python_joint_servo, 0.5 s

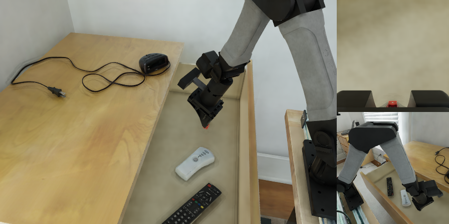R joints -46 131 61 2 -10 -23, 279 -266 -143, 38 -14 -91, -35 -94 -1, 12. Camera 224 441 476, 20 -75 -63, -97 -25 0
arm.servo_j([-0.794, 2.289, 1.058, 0.037, -0.179, -0.405])
arm.gripper.move(0.012)

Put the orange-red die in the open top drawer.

arm.servo_j([-0.801, 2.411, 1.056, 0.171, -0.172, -0.386])
arm.gripper.move(0.000)
